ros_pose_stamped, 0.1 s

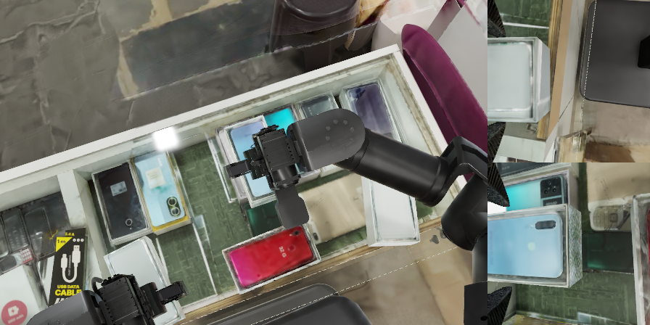R 429 -109 46, 26 0 -97, -1 100 0, 95. L 223 189 34, 0 0 -100, -12 99 0, 95. Camera 164 21 1052, 26 -9 -96, -34 -94 0
right_pose: {position: {x: 0.4293, y: -0.1092, z: 0.0458}, orientation: {x: -0.003, y: 0.992, z: 0.002, w: 0.129}}
right_gripper: {position: 0.0946}
left_pose: {position: {x: 0.2234, y: 0.1889, z: 0.0341}, orientation: {x: -0.059, y: 0.998, z: 0.000, w: 0.001}}
left_gripper: {position: 0.0946}

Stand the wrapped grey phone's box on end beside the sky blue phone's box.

right_pose: {position: {x: 0.4277, y: -0.1292, z: 0.0699}, orientation: {x: -0.001, y: 0.991, z: 0.000, w: 0.133}}
left_pose: {position: {x: 0.2235, y: 0.1890, z: 0.0214}, orientation: {x: -0.059, y: 0.998, z: 0.000, w: 0.000}}
